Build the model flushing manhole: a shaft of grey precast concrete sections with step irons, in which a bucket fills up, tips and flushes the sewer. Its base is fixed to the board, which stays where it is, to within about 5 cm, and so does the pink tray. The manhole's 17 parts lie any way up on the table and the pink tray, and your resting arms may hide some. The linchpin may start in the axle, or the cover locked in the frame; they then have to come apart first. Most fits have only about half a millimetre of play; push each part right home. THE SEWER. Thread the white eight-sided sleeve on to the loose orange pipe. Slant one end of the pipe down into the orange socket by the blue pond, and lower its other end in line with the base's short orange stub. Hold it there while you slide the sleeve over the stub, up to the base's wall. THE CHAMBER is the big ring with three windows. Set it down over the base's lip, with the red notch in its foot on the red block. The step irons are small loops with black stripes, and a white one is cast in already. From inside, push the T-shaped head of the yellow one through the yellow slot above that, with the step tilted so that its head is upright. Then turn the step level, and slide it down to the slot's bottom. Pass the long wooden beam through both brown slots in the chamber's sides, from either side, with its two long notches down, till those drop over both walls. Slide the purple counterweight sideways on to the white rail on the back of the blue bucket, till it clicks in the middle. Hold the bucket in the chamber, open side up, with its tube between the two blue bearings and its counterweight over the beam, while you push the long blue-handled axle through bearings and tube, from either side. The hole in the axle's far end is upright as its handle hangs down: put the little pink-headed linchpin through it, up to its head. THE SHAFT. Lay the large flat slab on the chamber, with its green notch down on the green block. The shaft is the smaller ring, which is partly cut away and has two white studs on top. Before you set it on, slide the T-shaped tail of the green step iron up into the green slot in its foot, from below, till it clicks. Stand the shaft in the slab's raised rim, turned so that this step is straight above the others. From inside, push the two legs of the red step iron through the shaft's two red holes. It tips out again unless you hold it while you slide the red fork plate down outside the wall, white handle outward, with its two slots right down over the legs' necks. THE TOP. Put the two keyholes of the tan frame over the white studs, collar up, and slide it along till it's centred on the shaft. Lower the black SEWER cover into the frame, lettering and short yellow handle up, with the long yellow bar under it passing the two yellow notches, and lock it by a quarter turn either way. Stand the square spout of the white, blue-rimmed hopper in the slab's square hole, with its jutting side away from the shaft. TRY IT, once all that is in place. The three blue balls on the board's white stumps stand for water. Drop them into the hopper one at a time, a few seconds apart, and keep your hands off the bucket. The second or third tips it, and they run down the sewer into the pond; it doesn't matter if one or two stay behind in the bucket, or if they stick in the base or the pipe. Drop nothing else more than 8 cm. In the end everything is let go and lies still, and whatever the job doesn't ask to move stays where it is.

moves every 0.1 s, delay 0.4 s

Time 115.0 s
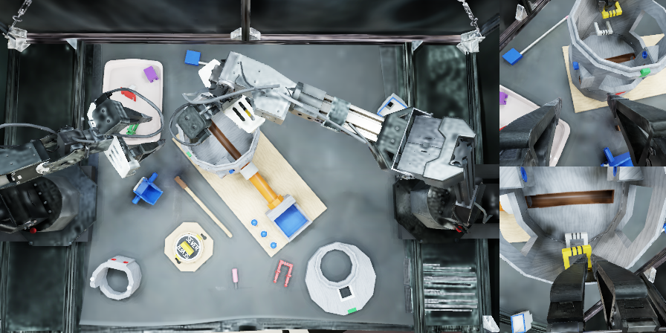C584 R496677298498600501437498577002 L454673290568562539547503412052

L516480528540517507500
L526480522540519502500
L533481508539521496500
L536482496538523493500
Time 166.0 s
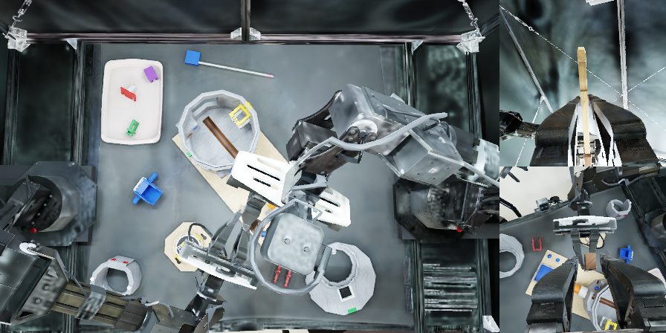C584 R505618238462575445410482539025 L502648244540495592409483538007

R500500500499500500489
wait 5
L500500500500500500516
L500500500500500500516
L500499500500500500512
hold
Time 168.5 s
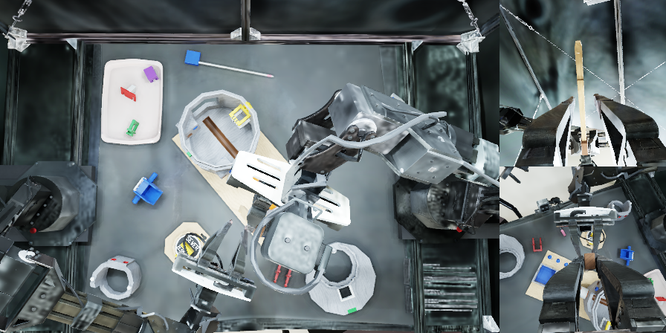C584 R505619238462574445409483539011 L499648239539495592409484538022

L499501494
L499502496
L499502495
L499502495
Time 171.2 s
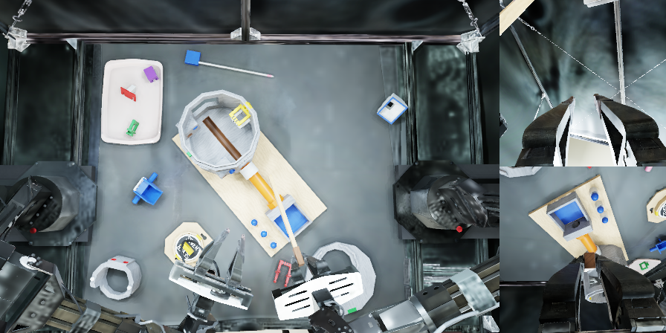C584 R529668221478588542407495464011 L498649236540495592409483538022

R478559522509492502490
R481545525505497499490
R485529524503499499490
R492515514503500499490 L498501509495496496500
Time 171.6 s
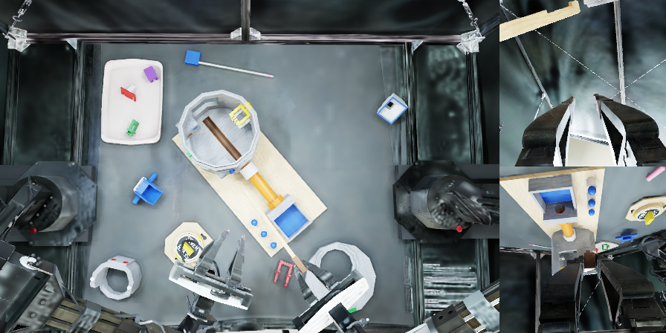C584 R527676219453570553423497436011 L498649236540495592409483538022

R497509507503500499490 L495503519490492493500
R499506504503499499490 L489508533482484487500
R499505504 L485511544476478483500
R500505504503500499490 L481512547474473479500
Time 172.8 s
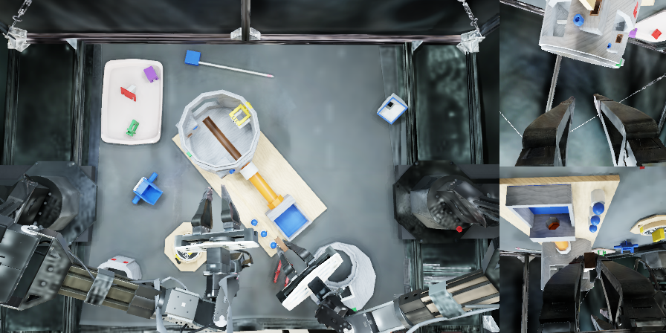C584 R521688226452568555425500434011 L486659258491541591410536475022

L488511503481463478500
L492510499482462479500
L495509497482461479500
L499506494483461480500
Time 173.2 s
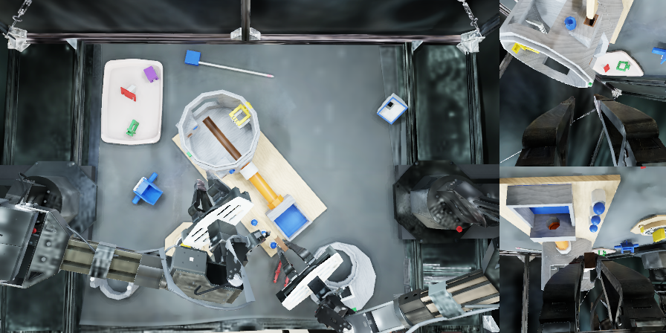C584 R521688226452568555425500434011 L479666262471569566448546429022

L502503492483460482500
L506499490483459484500
L508495490484459485500
L511490491484460486500
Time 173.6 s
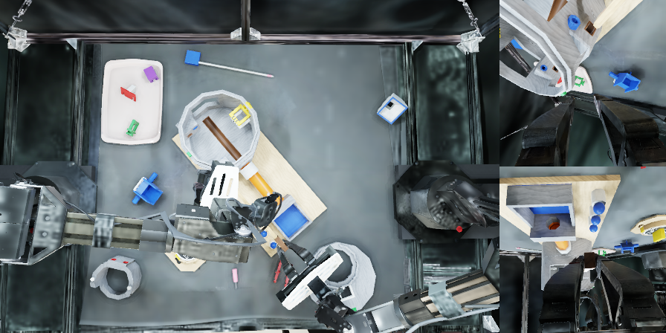C584 R521688226452568555425500434011 L477670261464587535498537407022

L513487491484461488500
L513486493486468490500
L511486495489476493500
L507489497494486495500
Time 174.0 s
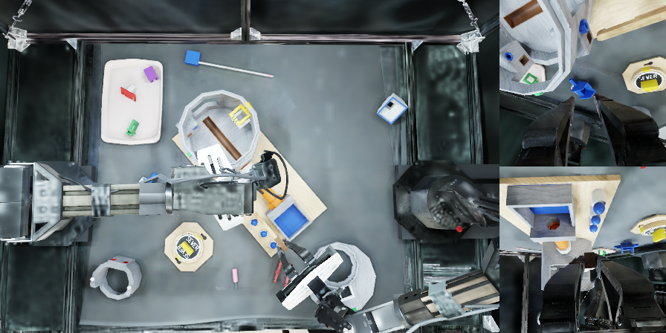C584 R521688226452568555425500434011 L480670257469595502548517414022

L504491498497493496500
L502493499498497497500
L502493500499498497500
L501493500499498498500
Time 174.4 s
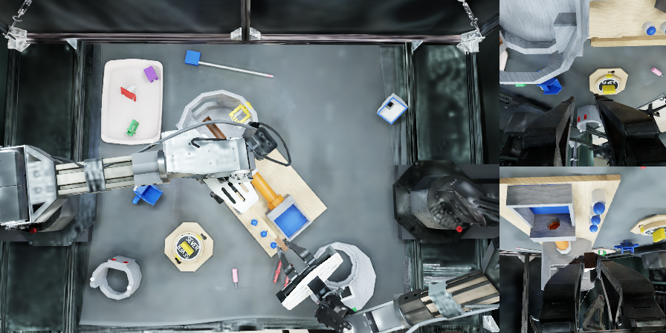C584 R521688226452568555425500434011 L482668256476596485569506428022

L501494501
L501495501
L501497501
hold
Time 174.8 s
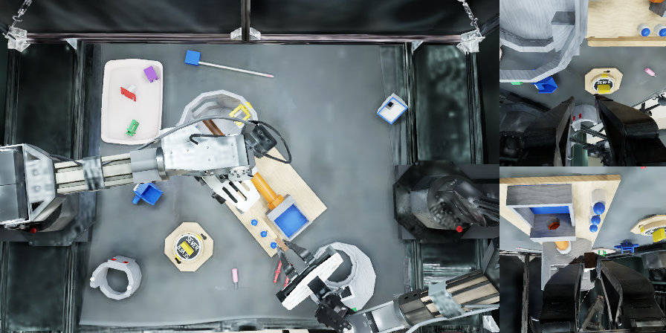C584 R521688226452568555425500434011 L483667255477596484569504428022

hold
hold
hold
R500500501
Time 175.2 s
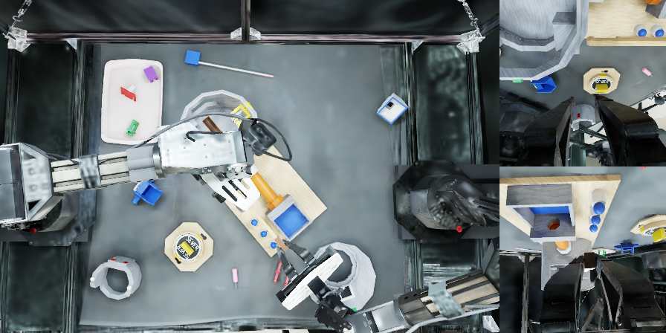C584 R521688226452568555425500434011 L483666256479596483570503429022

R498500502500500501490
R498499504
R497500506500502501490
R497500504
R498499503
R498499501
R498498500
R498498500
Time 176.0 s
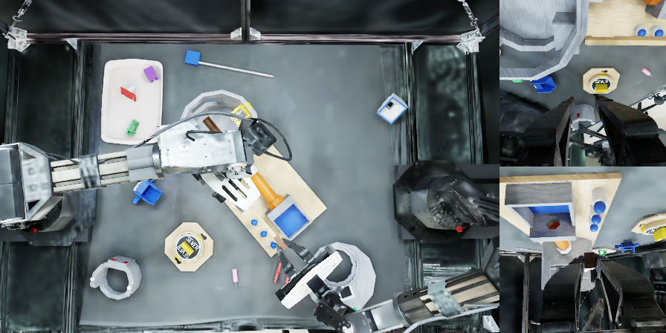C584 R521689227452568556424500435011 L483666256479596483571503429022

R498498501
R498498500
R499499500
R499499499
R499499499
R499499499
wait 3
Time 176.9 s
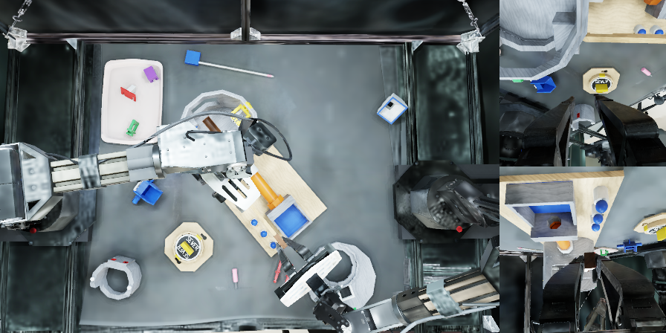C584 R521688228452568556424499436011 L483666256479596483571503429022

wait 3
R499500501
R498499501500500501490
R498499502
R498500502
R499500502
R499500502
R499500502
R499500502
R498500502
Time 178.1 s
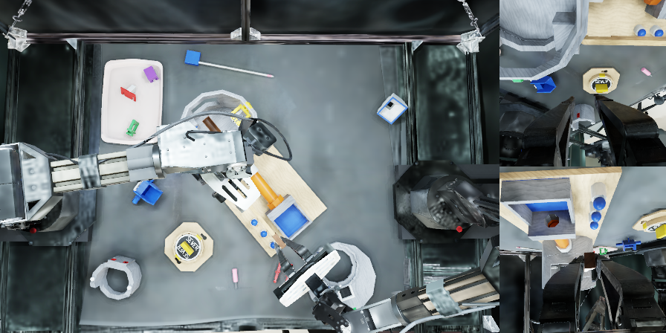C584 R520688228451567556424498436011 L483666256479596483571503429022

R498500502
R498500502
R498500502
R497500503
R497500504
R497499503
R497499503
R498500504
R498499504
R498499504
R498499503
R498499503
R498499503
R498499503
R498499503
R499499504
R499499504
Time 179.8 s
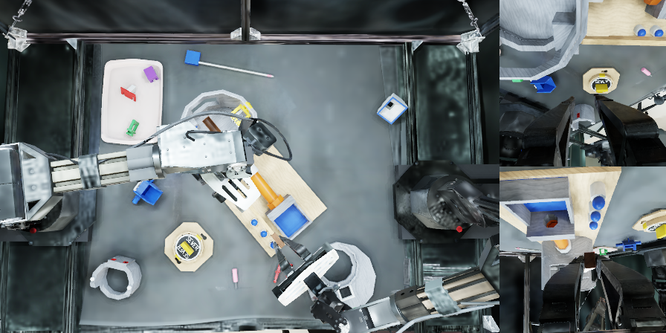C584 R519689228451568555424498435011 L483666256479596483571503429022

R499499504
R499499502
R500500501500500500490
R500500502
R499499503
R499499503
R499499503
R499499504
R499499505
R499499506
R499499506
R499499506
R499498507
R499498507
R499498507
R499498506
R499498507
R499498507
R499498506
R499498506
R499498507
R499498506
R499498507
R499498506
R501499501500500500490
R504500496
R505499497
R507499497500499500490
R507499497
R507499496
R506499497
R506499496
R506499496
R506499497
R506499497
R504499497
R503500497
R502501498
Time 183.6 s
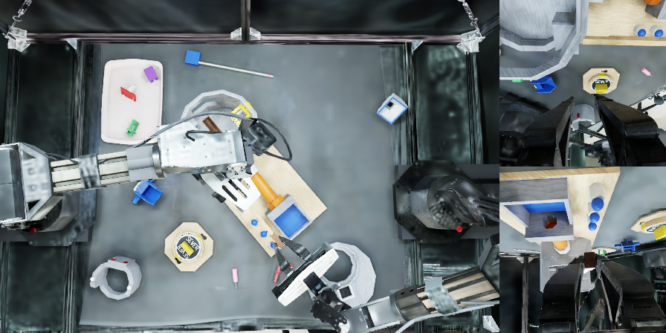C584 R519689228451568555424498435011 L483666256479596483571503429022

hold
hold
hold
hold
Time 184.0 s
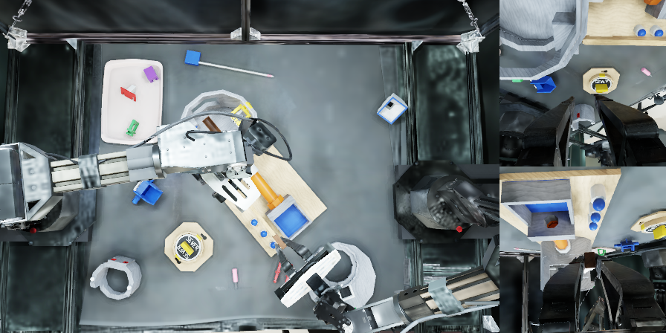C584 R520688228451568554425498434011 L483666256479596483571503429022

R501500499499499498490
R501500499497498497490
R500500499498498498490
hold
R499500503
R499500503
R499500503
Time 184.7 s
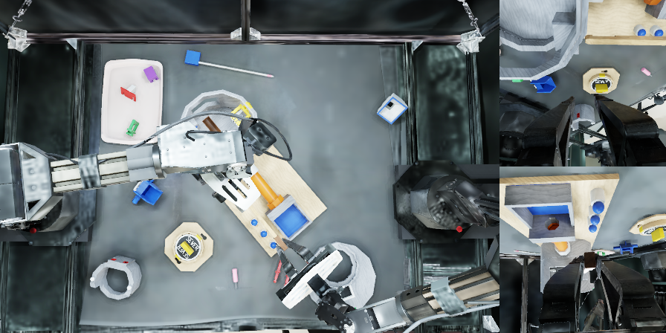C584 R521688226451570552426497433011 L483666256479596483571503429022

R500500502
hold
hold
hold
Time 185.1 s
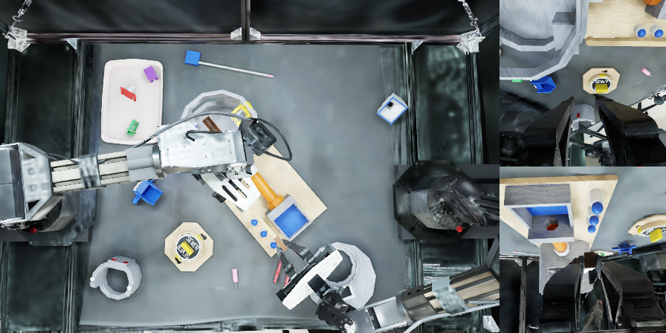C584 R521688227451570552426498433011 L483666256479596483571503429022

R499500502
R497500502
R496500503
R497500502
R497500502
R497500501
R497499501
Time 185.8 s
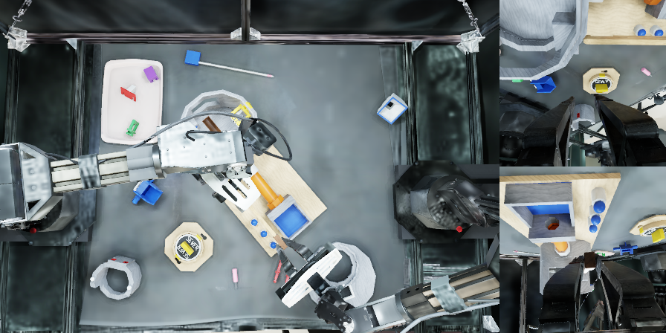C584 R521688228452571552426498433011 L483666256479596483571503429022

R497499501
R497500500
R496499501
R497499501
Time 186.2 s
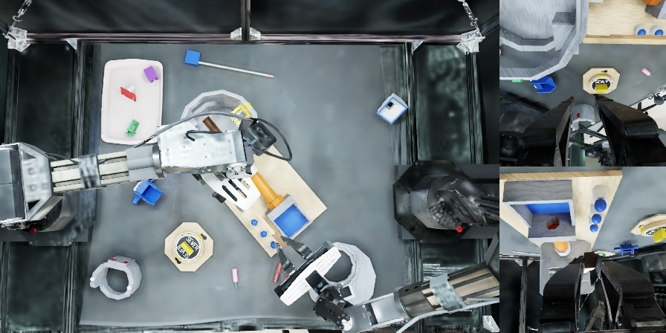C584 R520689228452571552426498433011 L483666256479596483571503429022

R496499501
R497500501
R496499501
R497499500
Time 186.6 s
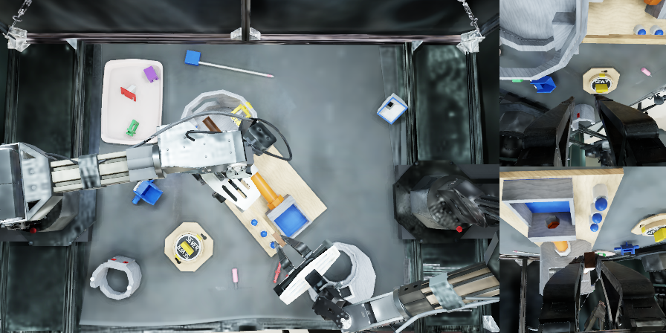C584 R520689229452571552425498433011 L483666256479596483571503429022

R497499499
R498500499
R497499499
R498500499
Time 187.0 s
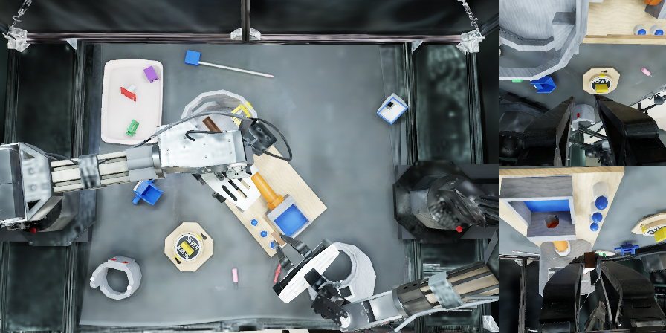C584 R519689229452571552426498433011 L483666256479596483571503429022

R498500499
R498500499
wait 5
R498500502
R495500505
R493500507
R493500508
R494500507
R494500507
R494500507500501499490
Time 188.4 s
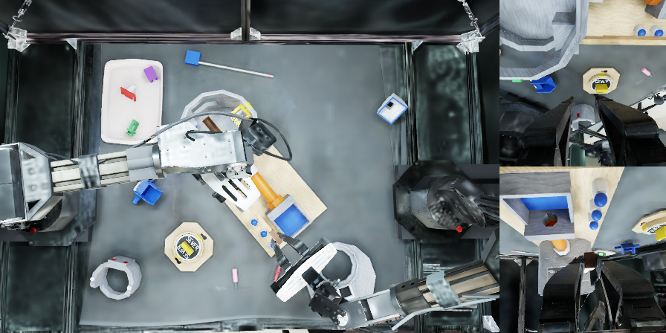C584 R517688231452570552425498434011 L483666256479596483571503429022

R493501507
R496501504
R499501501
hold
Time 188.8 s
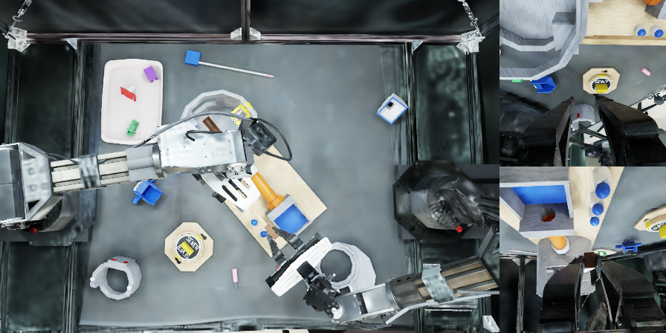C584 R515688234452570552425498434011 L483666256479596483571503429022

hold
hold
hold
hold
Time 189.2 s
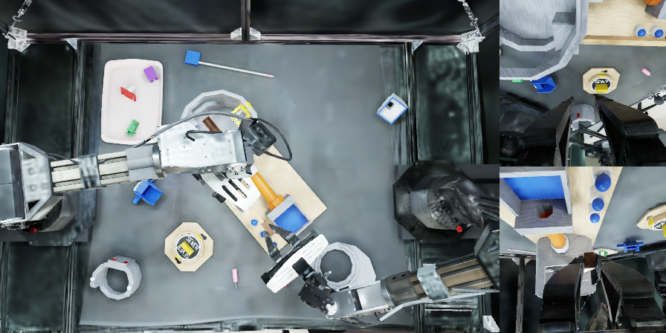C584 R514688235453571553425499434011 L483666256479596483571503429022

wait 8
R498500503
R496500505
R494500508
R492500509
R492499510
R492499510
R492498509
R491498511
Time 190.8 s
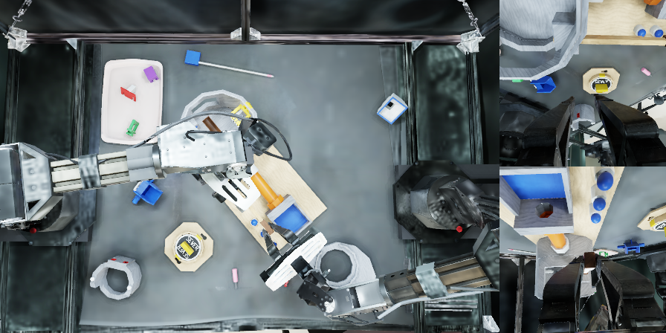C584 R513689236453571552425499434011 L483666256479596483571503429022

R491497512
R492497511
R493496512
R493496512
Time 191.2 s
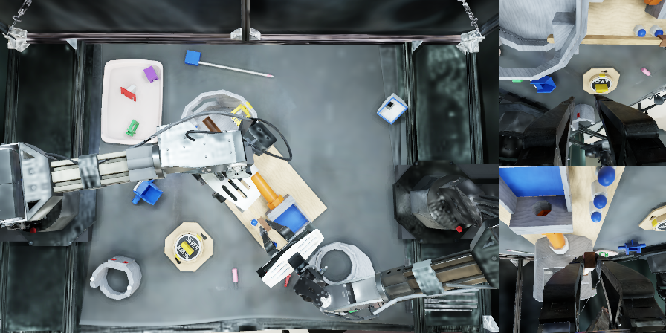C584 R512689237453572552425499434011 L483666256479596483571503429022

R493496512
R493496512
R493496512
R493496512
R493496512
R493496512
R493496512
R493496512
R493496512
R494497509500500501490
R496498506499499499490
R494497510
R491495514
R489494517
R487493520499501501490
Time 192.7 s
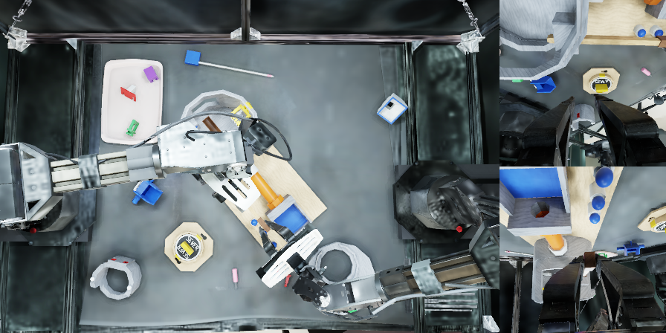C584 R512690237453573551426499433011 L483666256479596483571503429022

R488492520
R489492521
R491493520
R492493520501502502490
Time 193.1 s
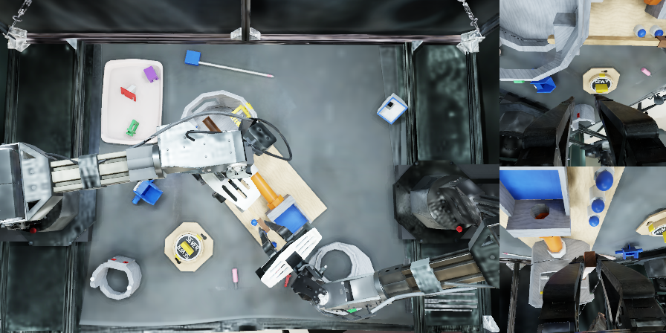C584 R511690236454575548427499432012 L483666256479596483571503429022

R492492521501502502490
R492493521501502502490
R492492521501502502490
R492493521502502502490
R492493520502502502490
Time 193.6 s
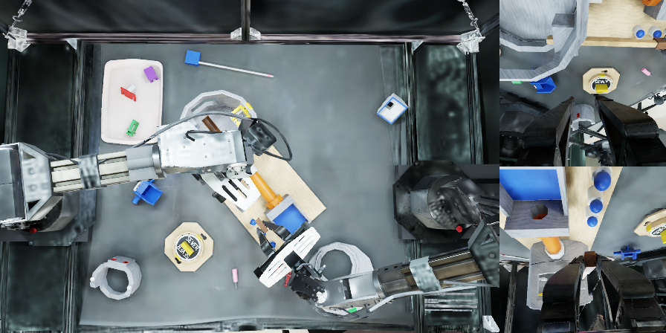C584 R510690236454575547427499431012 L483666256479596483571503429022

R493493520502502502490
R492493520502502502490
R492493520502502502490
R493493520502502502490
R492493520502502502490
R500500500500500500490
hold
R499499502
R499499502
R501499500
R502500499
R503499498499500500490
R504497498498499499490
R505496498497498499490
R505493498497498499490
R504493499
R503495499
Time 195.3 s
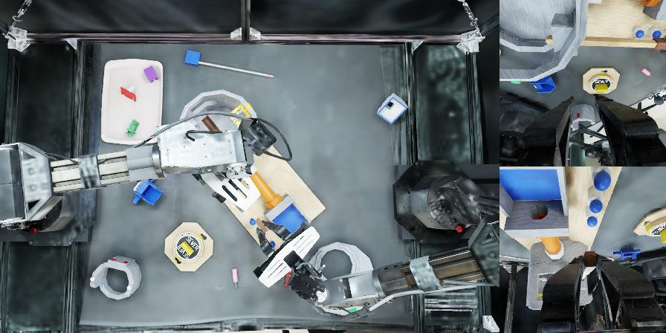C584 R511691236455576547427499431012 L483666256479596483571503429022

R503496499
R502496499
R502496499
R502496498
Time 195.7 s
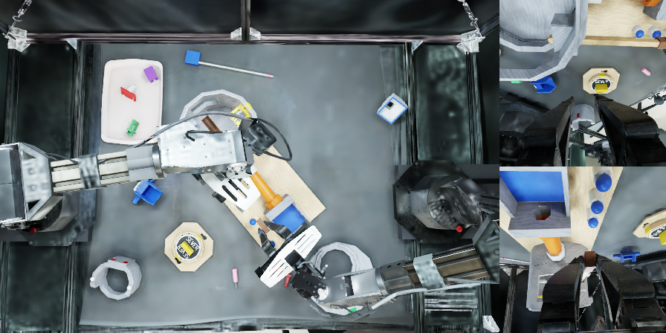C584 R511690236455578544428498431012 L483666256479596483571503429022

R501498498
R501499498
R501500498
hold
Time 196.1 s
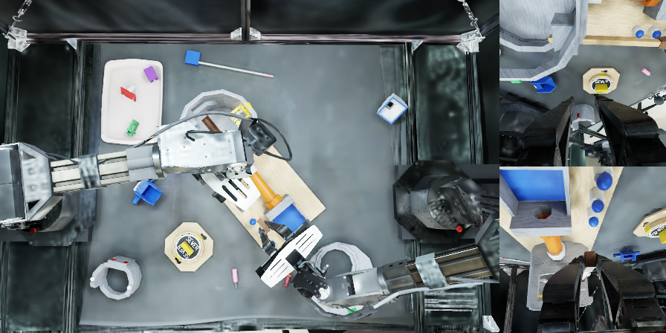C584 R512689236455578544428497431012 L483666256479596483571503429022

hold
R500501497
R500500498
R500500498
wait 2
R500500498
R497500503
R494500509
R492501512500500501490
R490500515
R490500517
R489499519502500501490
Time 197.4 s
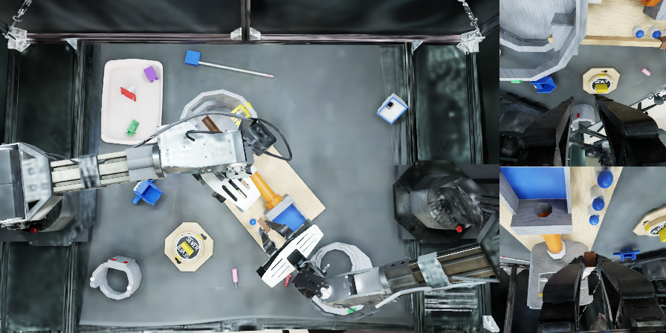C584 R511689236455578544428497430012 L483666256479596483571503429022

R489499520
R490499520
R491499520
R491499520502502501490
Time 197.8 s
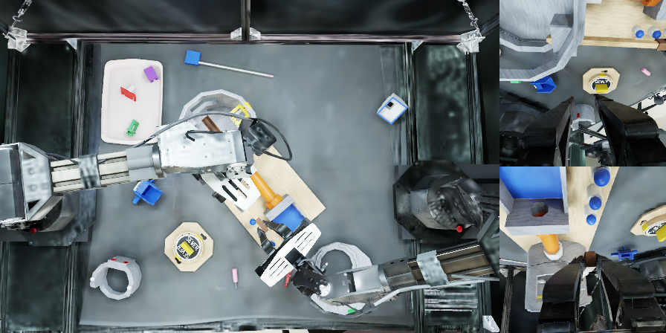C584 R510689236453578542430496429012 L483666256479596483571503429022

R491499521502502501490
R491499520502502501490
R491499520502502501490
R491499520502502501490
R491499520502502501490
R491499520502502501490
R491499520502502501490
R491499521502502501490
R491499521502502501490
R500500500500500500490
hold
R499499502
R499500503
R496500507
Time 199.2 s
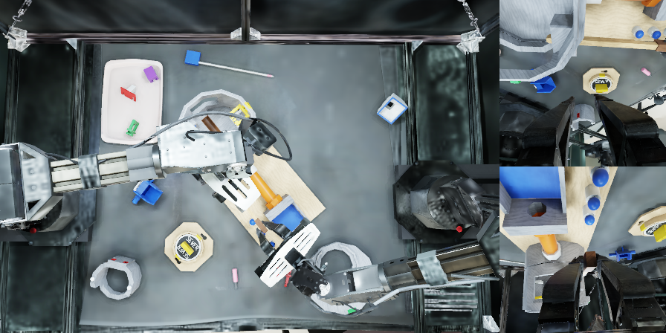C584 R510689236453578541430495429012 L483666256479596483571503429022

R494500510500500501490
R492499514501499502490
R490500517
R489499519
R487498523502500502490
R488498522
R489498523502501502490
R490497522503501501490
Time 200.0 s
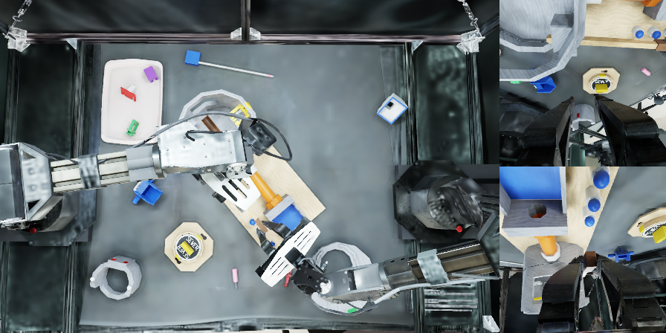C584 R510690236452578540431495428012 L483666256479596483571503429022

R491497522503502501490
R491497522503502501490
R491497522503502501490
R491497522503502501490
